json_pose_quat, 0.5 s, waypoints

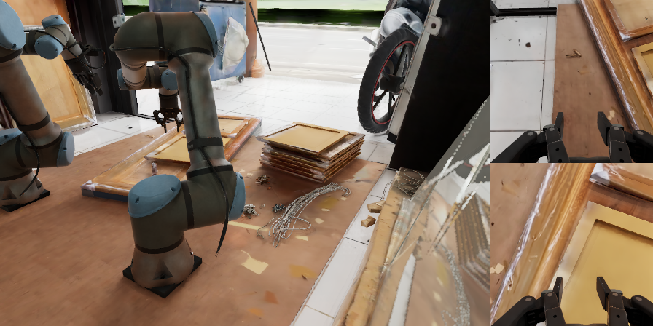R 563 139 125, 13 11 -99, 62 -79 -1, 50. L 434 436 282, 43 0 -90, 0 -100 0, 49. Camera -442 -845 575, 78 47 -41, 52 -85 0
{"right": {"position": [0.563, 0.139, 0.125], "rotation": [0.030, -0.942, -0.326, -0.078], "gripper": 0.050}, "left": {"position": [0.434, 0.436, 0.282], "rotation": [0.001, 0.976, 0.000, 0.218], "gripper": 0.049}}

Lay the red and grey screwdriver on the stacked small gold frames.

{"right": {"position": [0.358, 0.046, 0.098], "rotation": [0.005, -0.925, -0.380, -0.014]}, "left": {"rotation": [0.000, 0.976, -0.001, 0.219], "gripper": 0.050}}
